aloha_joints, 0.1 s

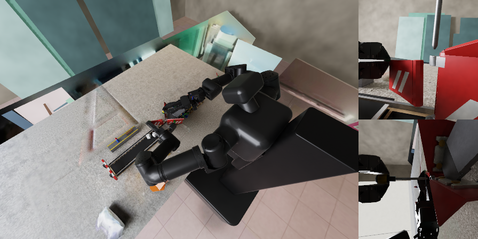R joints -57 -40 74 -123 111 -23 24, 421 154 222, 49 84 -26, -86 50 1, 21. L joints 114 117 70 -124 30 58 66, 506 271 86, 99 9 -9, -8 -8 -99, 3. Camera -38 468 996, 38 -36 -85, -70 -71 -1
[1.985, 2.044, 1.215, -2.169, 0.515, 1.011, 1.151, 0.03, -0.990, -0.699, 1.294, -2.155, 1.938, -0.410, 0.420, 0.19]

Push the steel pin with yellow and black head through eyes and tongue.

[1.985, 2.044, 1.215, -2.169, 0.515, 1.011, 1.151, 0.00, -0.979, -0.697, 1.303, -2.145, 1.953, -0.399, 0.413, 0.00]
